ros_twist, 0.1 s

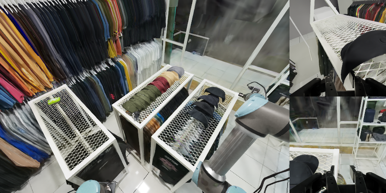R 699 -752 174, 65 -44 -62, -57 -82 -2, 41. L -463 678 36, -43 66 -62, 90 39 -20, 41. Camera -61 62 955, 69 4 -72, 4 -100 -2

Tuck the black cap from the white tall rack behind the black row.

right_twist: {linear: {x: 0.000, y: 0.000, z: 0.000}, angular: {x: 0.00, y: 0.00, z: 0.00}}
right_gripper: {position: 0.040}
left_twist: {linear: {x: -0.001, y: 0.001, z: -0.005}, angular: {x: 0.00, y: 0.00, z: 0.00}}
left_gripper: {position: 0.000}
